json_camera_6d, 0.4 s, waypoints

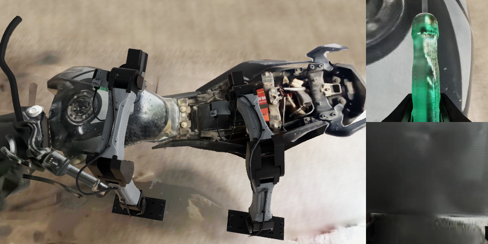R 207 -33 1076, 3 25 97, -6 -97 25, 85. L -238 -114 911, -54 -2 84, 24 -96 12, 25. Camera 1821, -8 -32 -95
{"right": {"position": [0.207, -0.033, 1.076], "rotation": [-0.998, 0.065, 0.010, -0.061, -0.967, 0.248], "gripper": 0.085}, "left": {"position": [-0.238, -0.114, 0.911], "rotation": [-0.809, -0.267, -0.524, 0.237, -0.963, 0.124], "gripper": 0.025}}

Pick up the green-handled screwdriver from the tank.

{"right": {"position": [0.210, -0.030, 1.097], "rotation": [-0.998, 0.066, 0.019, -0.058, -0.958, 0.280], "gripper": 0.068}, "left": {"position": [-0.236, -0.112, 0.915], "rotation": [-0.817, -0.268, -0.511, 0.237, -0.963, 0.127], "gripper": 0.000}}
